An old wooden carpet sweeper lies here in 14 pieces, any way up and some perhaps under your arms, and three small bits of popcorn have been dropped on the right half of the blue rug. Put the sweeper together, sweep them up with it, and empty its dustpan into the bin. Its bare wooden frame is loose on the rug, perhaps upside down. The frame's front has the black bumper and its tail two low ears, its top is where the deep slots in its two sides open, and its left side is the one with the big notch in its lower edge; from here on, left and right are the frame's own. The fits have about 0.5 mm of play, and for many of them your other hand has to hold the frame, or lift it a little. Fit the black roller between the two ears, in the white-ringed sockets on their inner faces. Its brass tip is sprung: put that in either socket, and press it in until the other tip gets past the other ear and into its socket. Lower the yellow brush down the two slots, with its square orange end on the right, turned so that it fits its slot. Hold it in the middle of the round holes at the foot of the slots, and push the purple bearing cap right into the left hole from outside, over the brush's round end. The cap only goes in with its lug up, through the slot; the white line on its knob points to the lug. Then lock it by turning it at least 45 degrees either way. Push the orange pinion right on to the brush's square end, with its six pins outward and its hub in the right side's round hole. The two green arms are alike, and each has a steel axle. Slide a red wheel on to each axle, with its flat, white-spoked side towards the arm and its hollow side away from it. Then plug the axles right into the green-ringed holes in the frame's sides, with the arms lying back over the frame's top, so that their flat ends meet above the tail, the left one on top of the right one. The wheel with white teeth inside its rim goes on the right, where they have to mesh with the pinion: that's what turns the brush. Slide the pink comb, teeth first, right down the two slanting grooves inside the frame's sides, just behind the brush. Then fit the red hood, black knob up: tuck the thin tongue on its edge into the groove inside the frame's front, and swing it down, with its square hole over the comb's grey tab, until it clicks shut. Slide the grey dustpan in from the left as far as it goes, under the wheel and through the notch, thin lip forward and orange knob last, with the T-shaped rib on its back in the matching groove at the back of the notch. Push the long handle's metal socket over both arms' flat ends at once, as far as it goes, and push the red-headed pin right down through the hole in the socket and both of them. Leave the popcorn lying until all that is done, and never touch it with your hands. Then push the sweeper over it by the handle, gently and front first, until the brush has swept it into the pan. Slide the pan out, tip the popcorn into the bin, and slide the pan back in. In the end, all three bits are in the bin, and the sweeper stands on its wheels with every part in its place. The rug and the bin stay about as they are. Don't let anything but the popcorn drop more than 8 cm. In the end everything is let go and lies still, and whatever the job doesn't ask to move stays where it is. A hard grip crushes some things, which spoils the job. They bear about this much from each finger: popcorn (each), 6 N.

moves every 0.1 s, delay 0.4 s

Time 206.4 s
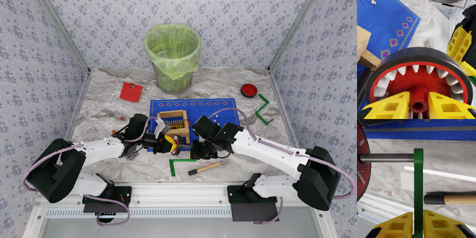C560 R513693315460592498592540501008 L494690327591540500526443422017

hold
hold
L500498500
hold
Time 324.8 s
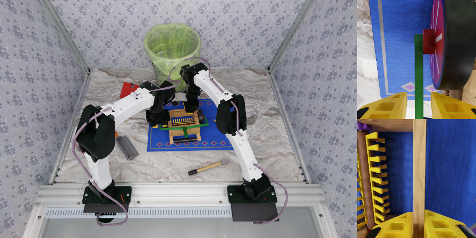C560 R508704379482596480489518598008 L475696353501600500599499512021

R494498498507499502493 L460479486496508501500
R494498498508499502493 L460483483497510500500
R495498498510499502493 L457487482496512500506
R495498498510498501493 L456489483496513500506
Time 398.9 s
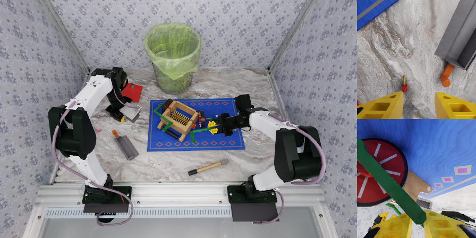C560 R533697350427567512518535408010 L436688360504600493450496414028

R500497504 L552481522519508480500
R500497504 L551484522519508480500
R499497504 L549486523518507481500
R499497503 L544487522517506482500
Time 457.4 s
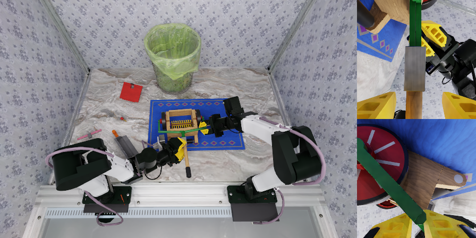C560 R523698350427566515519540410010 L505687326583518553496407537043

L496499499499500501500
L492498499
L487496499497500504500
L484494499496500505500
L482495497494501509500
L481504494491502513500
L479511492489503517500
L479514492488503519500
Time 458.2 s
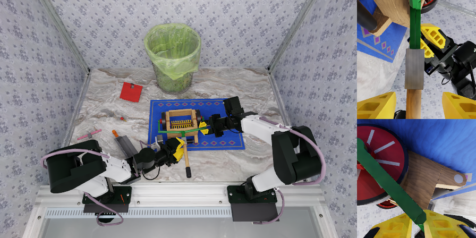C560 R523698350427566515519540410010 L502686326582518555496407537043

L475514501486504519500
L472511509485505518500
L467512515483505518500
L467513512482508517500
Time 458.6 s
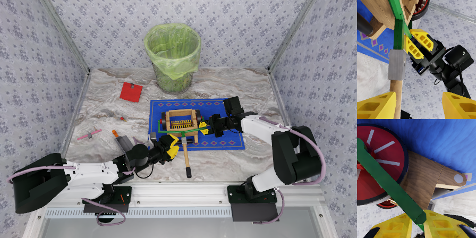C560 R523698350427566515519540410010 L495681326579524556500409540043

L468511508482510515500
L480508497486511510500
L482508496486512509500
L480509499484512510500
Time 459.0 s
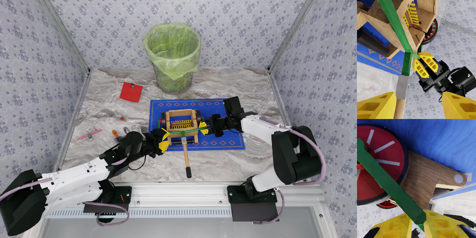C560 R523698350427566515519540410010 L485683334572542556510415551043

L471506510483509510500
L479501504487509507500
L480503500486510507495
L477506500485510508495
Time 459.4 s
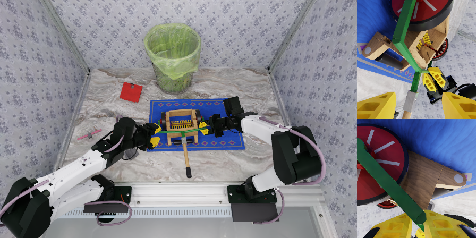C560 R523698350427566515519540410010 L475685339568556548520424561043

L470505507483508509500
L477503502486507506500
L479504499485508505500
L477505499484507506500
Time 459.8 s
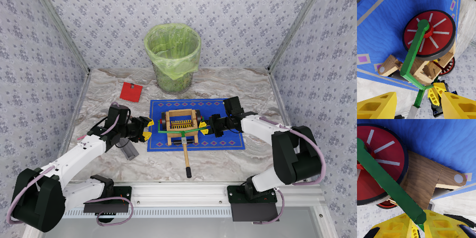C560 R523698350427566515519540410010 L466687346562567540527433569040

L470506506482506507500
L477503501485505505500
L477505499484505505500
L475506499483505507500
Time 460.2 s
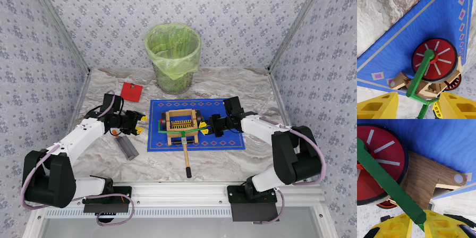C560 R523698350427566514519540410010 L456689353556577532534444576038

L468508506481504508500
L473507501484503507500
L472508497482503508500
L471509496481503508500
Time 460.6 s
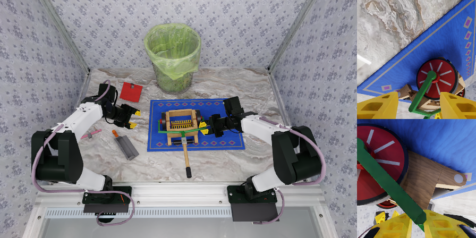C560 R523698350427566514519540410010 L447691360551583523539454580038

L466510503480502509500
L472508498481502508500
L472508494480502508500
L474507493480502508500
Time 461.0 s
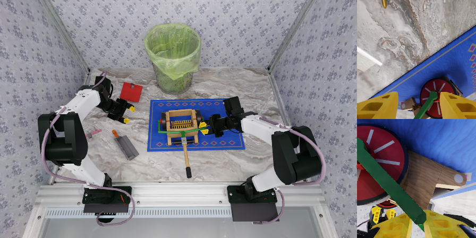C560 R523698350427566514519540410010 L438694367544589514543465583038

L473508495480501507500
L475508491480501506500
L481508485481501505500
L487507482482501504500
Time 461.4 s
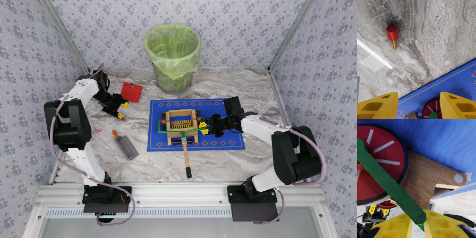C560 R523698350427566514519540410010 L428698375536593506546477586038

L491506480484501503500
L494504481485501501500
L497503480487501500500
L500503479488501499500
